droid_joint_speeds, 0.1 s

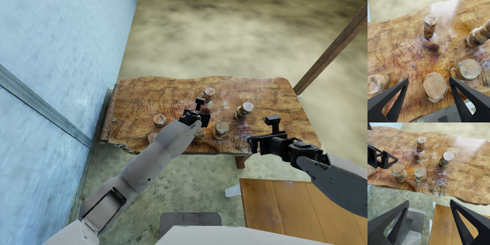R joints 9 -64 21 132 -83 -35 -47, 438 -255 278, 64 10 -76, 18 -98 1, 89. L joints 20 18 -44 -92 54 48 -37, 619 -11 165, 62 -20 -76, -32 -95 -1, 89. Torso joints -72. Head 0 58. Camera 161 60 849, 53 0 -85, 1 -100 0

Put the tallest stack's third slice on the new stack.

[0.00, 0.00, 0.00, 0.00, 0.00, 0.00, 0.00, 0.01, 0.03, 0.04, -0.13, 0.02, 0.00, -0.12, -0.03, 0.00, 0.000, 0.00, 0.00]
